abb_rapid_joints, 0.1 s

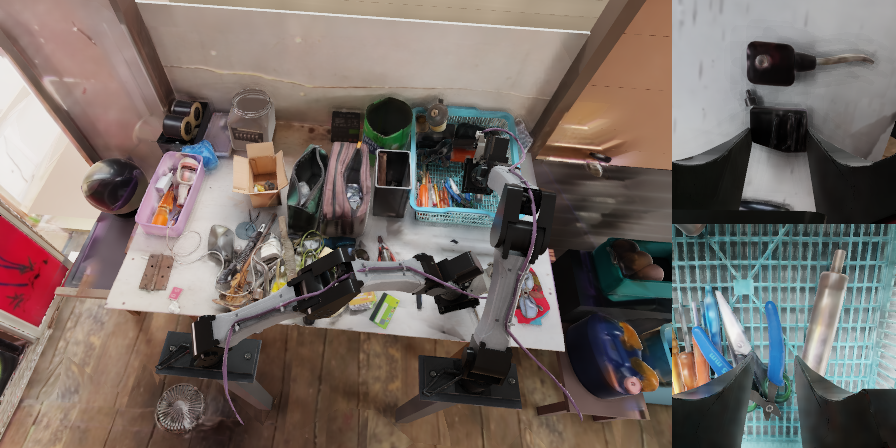R joints -7 140 103 -17 -3 -4, 563 -355 43, 58 0 -81, -1 -100 0, 34. L joints -69 155 126 -25 6 7, 206 -283 18, 11 -58 -80, -98 -19 1, 47. Camera -179 7 1031, 50 3 -86, 9 -100 2
T_ROB_R: MoveAbsJ [-6.5,139.9,102.5,-17.2,-3.4,-4.4], vmax, fine, tool0;
T_ROB_R: g_MoveTo 34.4;
T_ROB_L: MoveAbsJ [-69.3,155.3,126.4,-24.9,5.9,7.4], vmax, fine, tool0;
T_ROB_L: g_MoveTo 46.9;

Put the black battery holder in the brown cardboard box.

T_ROB_R: MoveAbsJ [-6.7,134.4,101.8,-18.3,-3.6,-4.4], vmax, fine, tool0;
T_ROB_R: g_MoveTo 35.1;
T_ROB_L: g_MoveTo 2.8;
